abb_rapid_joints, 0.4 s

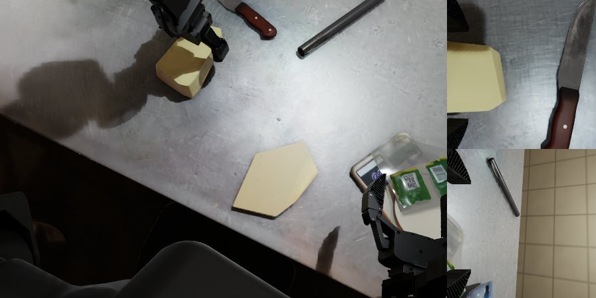R joints 47 -12 -6 -149 -12 22 2, 367 -222 155, 95 15 -27, 16 -99 0, 105. L joints 69 142 38 -85 146 36 27, 484 268 30, 14 -1 -99, -9 -100 0, 105. Camera 148 38 778, 19 9 -98, 44 -90 0
T_ROB_R: MoveAbsJ [47.3,-12.0,-6.0,-149.0,-12.0,22.0,2.0], vmax, fine, tool0;
T_ROB_R: g_MoveTo 105.2;
T_ROB_L: MoveAbsJ [69.4,142.3,37.7,-84.6,146.0,35.7,27.1], vmax, fine, tool0;
T_ROB_L: g_MoveTo 105.2;

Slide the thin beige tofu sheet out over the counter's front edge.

T_ROB_L: MoveAbsJ [63.8,140.5,38.2,-87.6,149.0,39.0,30.2], vmax, fine, tool0;
